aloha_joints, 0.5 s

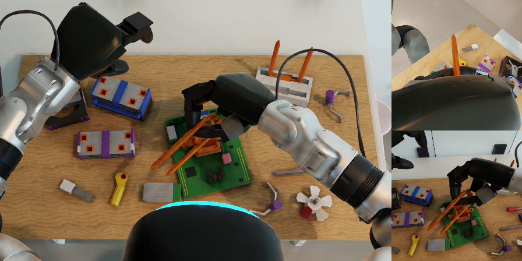R joints -50 -43 55 -5 15 14 10, 284 31 172, -44 67 -59, 69 68 26, 0, tips -29 83 130, -25 88 123, -56 40 57. L joints -42 62 -40 8 21 -14 12, 379 129 224, 41 -39 -82, 56 -60 57, 41, tips 4 58 133, 6 108 136, 43 42 57. Camera 0 0 859, 38 4 -92, 9 -100 -1
[-0.738, 1.087, -0.690, 0.145, 0.375, -0.249, 0.208, 0.44, 0.004, 0.058, 0.133, 0.006, 0.108, 0.136, 0.043, 0.042, 0.057, -0.871, -0.746, 0.958, -0.096, 0.260, 0.243, 0.166, 0.00, -0.029, 0.083, 0.130, -0.025, 0.088, 0.123, -0.056, 0.040, 0.057]

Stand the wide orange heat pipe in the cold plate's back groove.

[-0.738, 1.087, -0.690, 0.145, 0.375, -0.249, 0.208, 0.49, 0.004, 0.059, 0.133, 0.006, 0.108, 0.136, 0.043, 0.042, 0.057, -0.911, -0.709, 0.956, -0.103, 0.260, 0.329, 0.147, 0.00, -0.029, 0.083, 0.130, -0.025, 0.089, 0.123, -0.056, 0.040, 0.057]
